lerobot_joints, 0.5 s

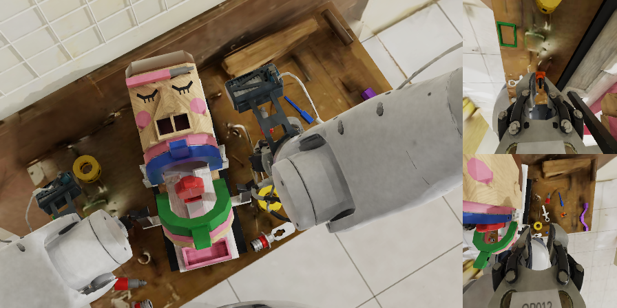R joints 29 -80 -65 -119 84 31 -19, 395 -119 267, 46 5 -88, 16 -99 3, 32. L joints 44 -59 9 -84 -46 50 7, 360 164 75, 25 0 -97, 36 -93 9, 13. Camera 175 1 1114, 25 -6 -97, -25 -97 0
{"right_j1.pos": 29.3, "right_j2.pos": -79.6, "right_j3.pos": -64.8, "right_j4.pos": -119.1, "right_j5.pos": 83.6, "right_j6.pos": 30.6, "right_j7.pos": -19.2, "right_grip.pos": 25, "left_j1.pos": 43.6, "left_j2.pos": -58.9, "left_j3.pos": 9.5, "left_j4.pos": -84.2, "left_j5.pos": -46.1, "left_j6.pos": 49.8, "left_j7.pos": 7.1, "left_grip.pos": 10}

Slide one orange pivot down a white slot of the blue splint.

{"right_j1.pos": 29.3, "right_j2.pos": -79.6, "right_j3.pos": -64.8, "right_j4.pos": -119.1, "right_j5.pos": 83.6, "right_j6.pos": 30.6, "right_j7.pos": -19.2, "right_grip.pos": 26, "left_j1.pos": 39.0, "left_j2.pos": -54.1, "left_j3.pos": 6.5, "left_j4.pos": -81.3, "left_j5.pos": -58.9, "left_j6.pos": 42.5, "left_j7.pos": -6.0, "left_grip.pos": 0}
